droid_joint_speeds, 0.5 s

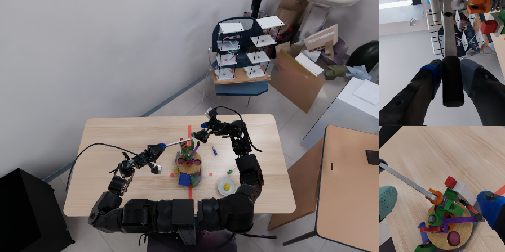R joints 49 27 -25 67 78 31 -70, 406 -47 297, 28 82 -51, 75 -52 -42, 84. L joints -7 -51 19 95 50 -1 -35, 342 112 264, 61 -77 -20, -8 19 -98, 16. Camera -131 -18 1224, 52 1 -86, -2 -100 -2

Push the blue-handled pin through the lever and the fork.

[0.00, 0.00, 0.00, 0.00, 0.00, 0.00, 0.00, 0.10, 0.03, 0.03, 0.04, -0.04, 0.06, 0.06, 0.03, 1.00]
